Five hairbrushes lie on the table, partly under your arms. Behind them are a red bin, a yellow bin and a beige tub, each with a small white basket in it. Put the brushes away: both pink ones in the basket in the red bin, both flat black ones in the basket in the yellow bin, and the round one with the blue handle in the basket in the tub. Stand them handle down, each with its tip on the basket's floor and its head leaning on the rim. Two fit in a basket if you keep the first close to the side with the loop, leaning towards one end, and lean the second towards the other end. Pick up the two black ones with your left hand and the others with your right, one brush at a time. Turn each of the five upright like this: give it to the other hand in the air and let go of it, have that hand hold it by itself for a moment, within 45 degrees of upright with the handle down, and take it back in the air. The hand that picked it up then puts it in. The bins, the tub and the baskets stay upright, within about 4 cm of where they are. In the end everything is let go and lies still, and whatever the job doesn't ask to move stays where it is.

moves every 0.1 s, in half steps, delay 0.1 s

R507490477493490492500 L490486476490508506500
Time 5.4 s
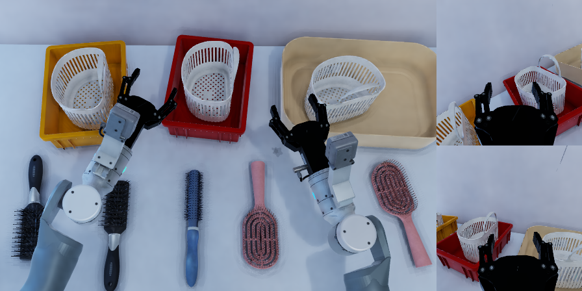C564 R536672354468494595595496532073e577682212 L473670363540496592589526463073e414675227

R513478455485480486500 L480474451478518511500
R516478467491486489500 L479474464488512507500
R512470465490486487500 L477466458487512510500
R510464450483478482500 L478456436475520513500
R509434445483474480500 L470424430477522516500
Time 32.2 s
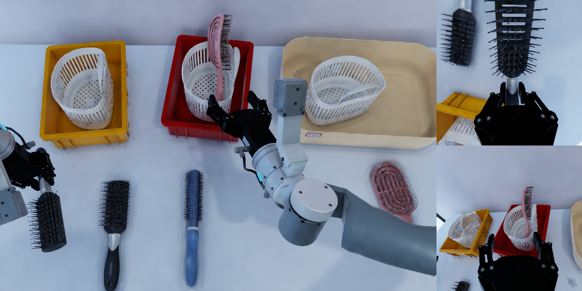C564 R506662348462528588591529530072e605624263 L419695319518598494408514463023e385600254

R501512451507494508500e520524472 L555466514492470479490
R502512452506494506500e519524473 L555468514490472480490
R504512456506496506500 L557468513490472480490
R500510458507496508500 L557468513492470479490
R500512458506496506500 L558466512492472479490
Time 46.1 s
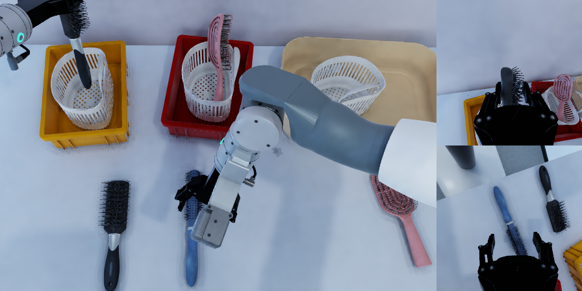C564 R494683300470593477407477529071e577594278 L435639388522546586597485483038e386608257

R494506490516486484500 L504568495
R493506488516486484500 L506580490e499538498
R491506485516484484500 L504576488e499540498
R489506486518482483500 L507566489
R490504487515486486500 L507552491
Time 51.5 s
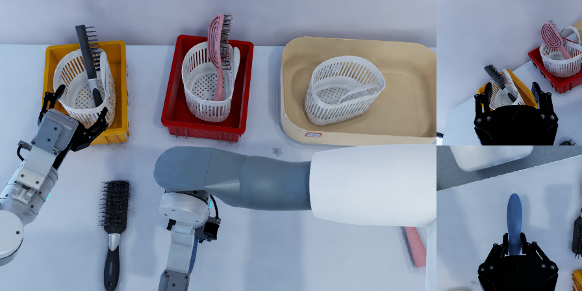C564 R491699296499600499403499525022e563599282 L445657342525519595583546469072e372616228

R514484520500536500490e513480495 L514508452514508520500
R512484521499536503490e510478494 L515510454514508520500
R518484526503538501490 L519514454512508521500
R519484524500538500490 L521518453511506522500
R513484518498536501490 L525520452512506523500
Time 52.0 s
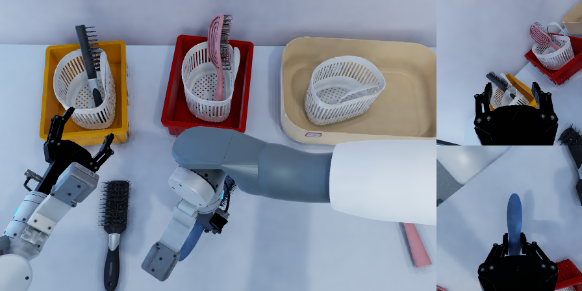C564 R495696300498600499415498553022e567597281 L449658332530510595571564471072e372616224

R513482522501538502490 L528522453512506523500
R513482522501538502490 L531526454510506524500
R514484520499538503490 L534526452510506524500e502520503
R514484520499538503490e513488495 L534524452510506524500e503522505
R514484520500538500490e510488494 L533528450509506523500
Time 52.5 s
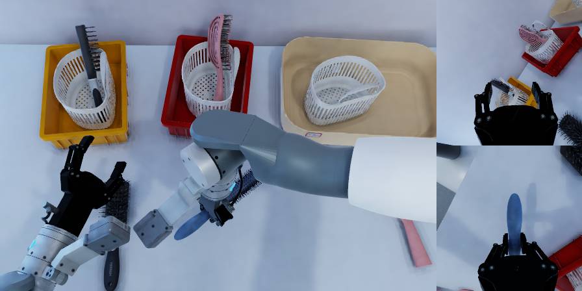C564 R498693304496600499439498579022e572597280 L456661321532505595552582478072e372619225

R517482525502538499490 L534524452509506523500
R513484522499538503490 L534524452509506523500
R512484521499538503490 L534522452512506523500
R514484520499538503490 L534524452512506523500
R512484521499538503490 L534524452510506524500
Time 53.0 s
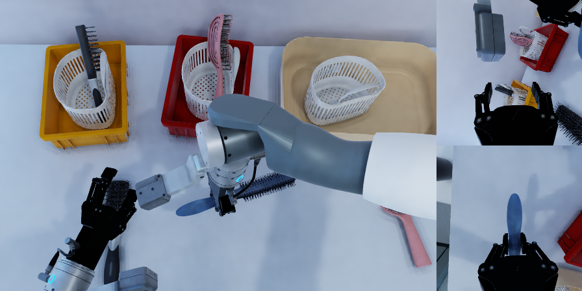C564 R502689309495600500470498595022e576596279 L464666309536501593531594487072e374623228

R512486521499538503490 L534524452510506524500
R514486520499538503490 L535522453512506523500
R514484520499538503490 L535524453510506524500
R512484521499538503490 L548530471509506523500
R511486519498538501490e510506497 L561532489510506520500
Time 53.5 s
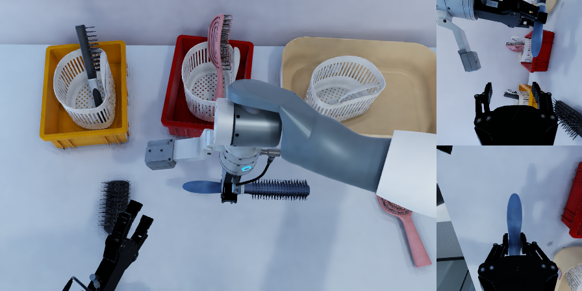C564 R506685314494600502505498600022e580599278 L472670299540499592508600497072e377630235

R512488516498534501490e502484496 L563528512506506510500
R513486518501526502490 L553520527e535544531
R512488516502522499490 L539514530e527536519
R509492511502514499490e492470495 L525510518
R510492513502510499490 L518510515
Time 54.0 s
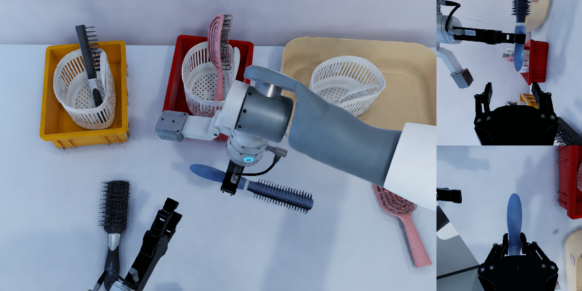C564 R508683317493600502530500595022e580596277 L484676303542499591501600501072e385641244

R506492510500512500490 L516510516
R505494509500512500490e495480496 L516508516
R505494509502508499490 L514506512
R505494509502506499490 L511506510
R503494505500508500490 L509506511
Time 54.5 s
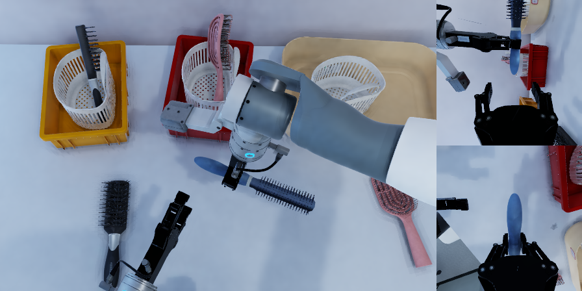C564 R509682318494600503538499592022e579591276 L489677306542499591502600501072e389644247

R502496503499508503490e491470493 L509506511
R504496507501506502490e488464491 L511506510
R508494509 L507504508
R502496503 L502504503e500510493
Re495492499 L501502502e499508491
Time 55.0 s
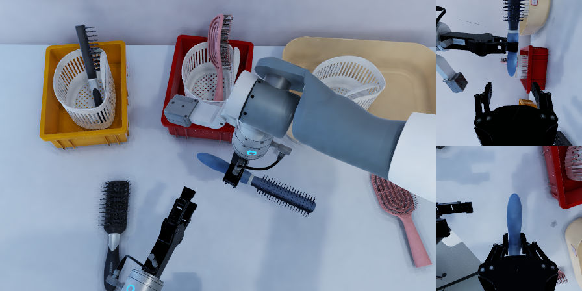C564 R510682319494600504542500591022e578587275 L491678308543498590501600501072e391645249

Re495492499 L497504499
hold
hold
hold
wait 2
L514502527499498503479
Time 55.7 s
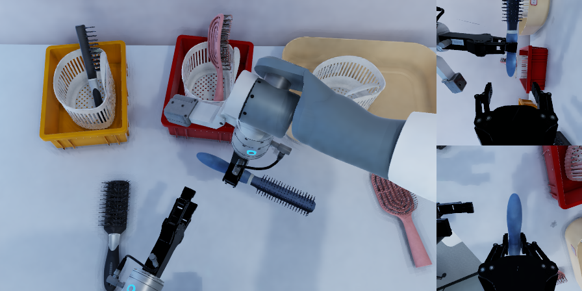C564 R510681319493600504542500591022e577586275 L491678308542499591501600501072e391646248

L526504555499498503479
Re483472494 L531494560502500499487
Re474464492 L532494558
R508496505 L533496559
R502500499 L527494549
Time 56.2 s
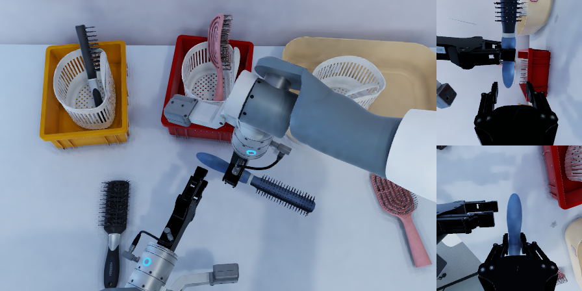C564 R510681319493600504542499591022e575582274 L496680320541501591500600499051e396647254

Re476470491 L520492537
Re474470492 L511494519500500500460
R505498504 L507494508500500500460
L504496502500500500463e500506496
L503500501500500500478e499506494
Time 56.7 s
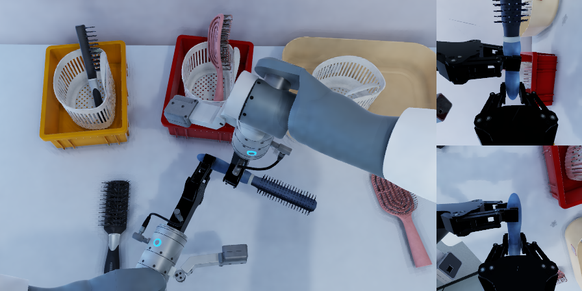C564 R510681319494600504542499591022e573580273 L499679327541500591500600500024e399647257

L502500499500500500478
L502500499500500500478
R500474500498502501540
R503448498498502501540 L503500498499502498490
R508430505501500509540 L500500500489508493490
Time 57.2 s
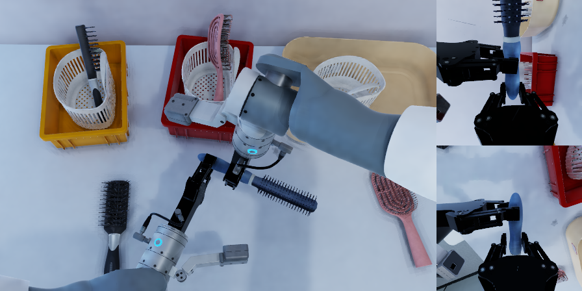C564 R510678318493600502543501590039e573578272 L500679327541500591500600500024e399647256

R515428510502498515524e534466463 L498498501481512488490
R514446508501500513510e527472470 L494488506487508489490
R519464512501498521500 L496486505483512487490
R521474516499496533500 L499490503475516482490
R528476516496498537500 L495484508475516482490
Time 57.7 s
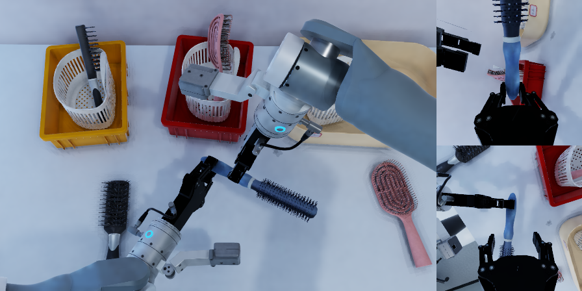C564 R512664320476597502539508592071e582573265 L500681326552511585510598481024e393642254

R527478514496498537500 L497484507475518482490
R526478517499498538500e573554482 L493484509475516482490
R527480519497498539500e568560485 L493484509475516482490
R522478517496498540500 L493484509475516482490
R525480518496498537500 L492486510475516482490
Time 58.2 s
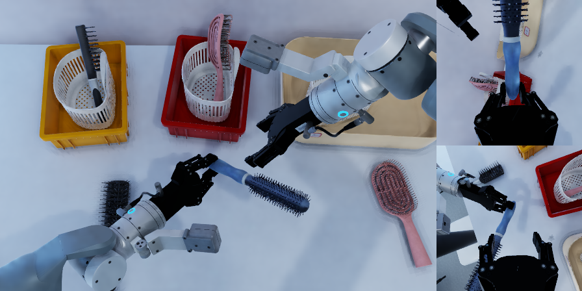C564 R517657324444583498529522593071e599583260 L501679325568522570520586453024e386634251

R525480518496498537500 L493486509475516482490
R527480519496498537500 L493488509475516482490
R525478518498498536500 L493488509475516482490
R522480517501498537500e522550498 L493488511475516482490
R511478510507498535500e524548493 L494488510475516482490
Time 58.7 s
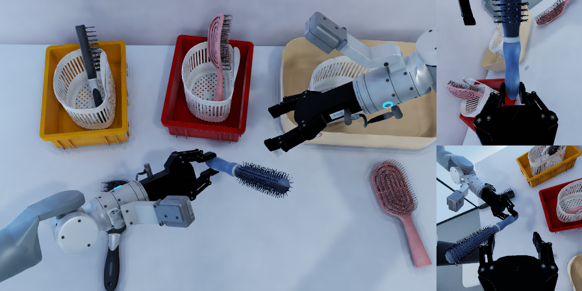C564 R522649328417555493514532594071e606594258 L501678325584525549524564427024e384631250

R500476504511500533500 L496488509475516482490
R492470498515498533500 L500488507475518482490
R486468492518498531500 L500488507475518482490e514514512
R483470491518498531500 L500490507475518482490e516518516
R483470491518498531500 L500494504475516482490
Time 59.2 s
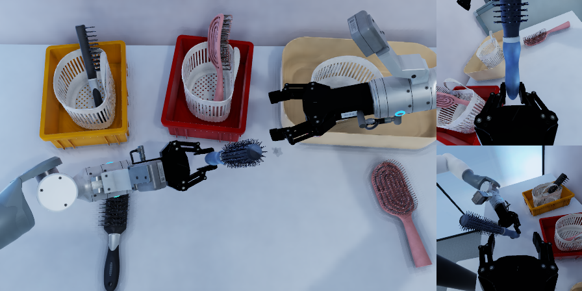C564 R520640328405531498505521598071e610602256 L500676325593520530519542411024e386631252

R491486493510500517500 L500498504485508490490
R492490495508500514500 L500496504488508491490
R490482494513498518500 L502494499484510489490
R490486494510498517500 L500496504488508491490
R492490495507500512500 L501498502491508493490
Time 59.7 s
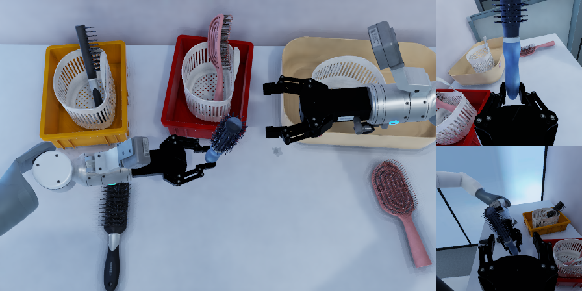C564 R517634327401513499500509600071e612606255 L500675326597515518514524404024e390634256

R493492497506500510500 L501496502489508490490
R493490497506498510500 L503494501487510489490
R493492497506498510500 L501498502485510490490
R496494500505500509500e500520500 L501496502488508491490
R497498499503500505500e502518499 L501498502484510489490
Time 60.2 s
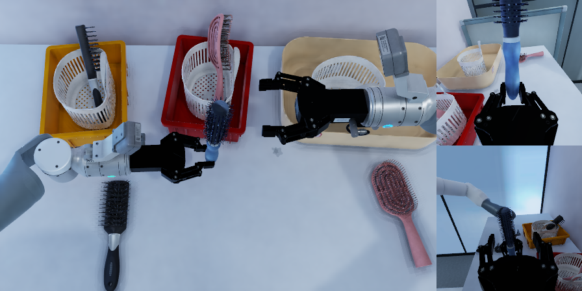C564 R515631325400502498498501600071e612609256 L500674325600507507506511401024e395637259

R500498500500502504500 L501496502476514484490
L502500503485508490490
L502502503
hold
hold
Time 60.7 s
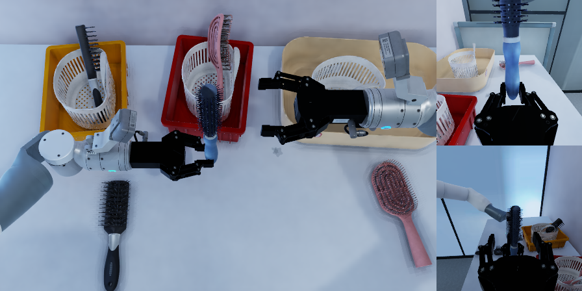C564 R515630326400501499499501600071e612611256 L500674325600501500500500400024e399639262

R470504504498500501500
R440504508497500502500
R434504502495498503500
R444502501
R447502501496500500500
R455500499
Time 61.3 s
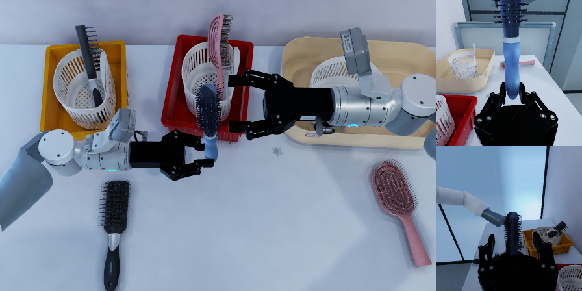C564 R503631327400499500500504600071e608612261 L500673326600501500500500400024e399639262

R463500496
R480500498500500500460e494512506
R492502498500498500460e500512500
R500502500500500500460
R501502502500500500460
